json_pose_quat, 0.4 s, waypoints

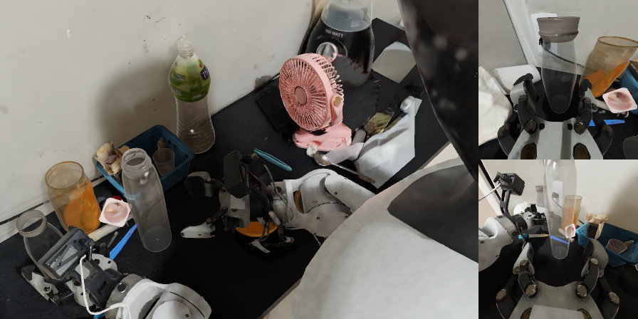R 411 24 111, 64 77 0, 77 -64 0, 97. L 497 235 89, 95 32 -2, 32 -95 0, 83. Camera 32 237 717, 49 -44 -75, -67 -74 0
{"right": {"position": [0.411, 0.024, 0.111], "rotation": [0.302, -0.640, -0.300, -0.640], "gripper": 0.097}, "left": {"position": [0.497, 0.235, 0.089], "rotation": [0.114, -0.703, -0.114, -0.692], "gripper": 0.083}}

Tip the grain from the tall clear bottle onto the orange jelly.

{"right": {"position": [0.434, 0.051, 0.111], "rotation": [0.303, -0.640, -0.300, -0.640], "gripper": 0.096}, "left": {"position": [0.451, 0.216, 0.144], "rotation": [0.075, -0.759, -0.076, -0.642], "gripper": 0.084}}
